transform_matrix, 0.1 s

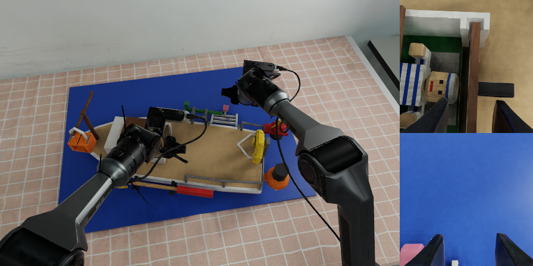R 545 -220 78, 46 -16 -87, -33 -94 0, 35. L 415 48 98, 43 -15 -89, -34 -94 -1, 31. Camera 14 24 779, 53 -10 -84, -19 -98 0
right matrix: 0.823 -0.333 0.460 0.545 -0.293 -0.943 -0.159 -0.220 0.487 -0.004 -0.874 0.078; gripper: 0.035
left matrix: 0.834 -0.341 0.433 0.415 -0.307 -0.940 -0.149 0.048 0.458 -0.008 -0.889 0.098; gripper: 0.031

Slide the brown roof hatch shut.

right matrix: 0.823 -0.333 0.459 0.545 -0.293 -0.943 -0.158 -0.220 0.486 -0.004 -0.874 0.078; gripper: 0.036
left matrix: 0.817 -0.341 0.465 0.419 -0.302 -0.940 -0.160 0.045 0.492 -0.010 -0.871 0.111; gripper: 0.032
